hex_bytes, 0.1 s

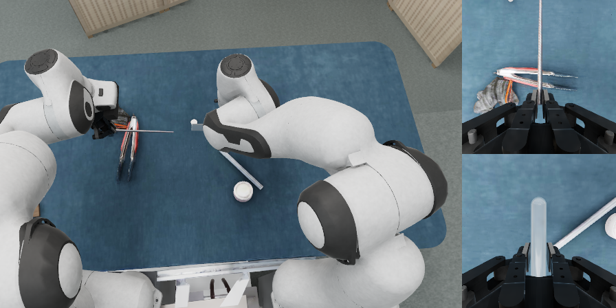R 22 1037 464, 1 100 1, 8 1 -100, 21. L -324 968 425, 13 99 0, 7 -1 -100, 6. Camera 1162, 1 94 34, 100 -1 0

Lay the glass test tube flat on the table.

800800800800800800FFF82780180C7F980680DFFF
